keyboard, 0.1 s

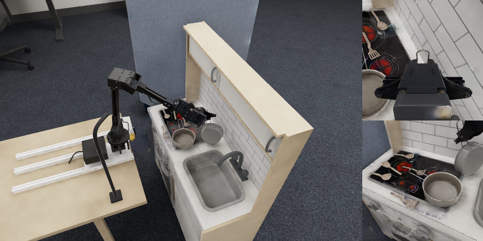R 104 730 749, 40 66 64, 91 -38 -17, 21. Camera 864, 0 71 71, 100 0 0

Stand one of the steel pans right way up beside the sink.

> a1 r1 s4 i4 j1 x21
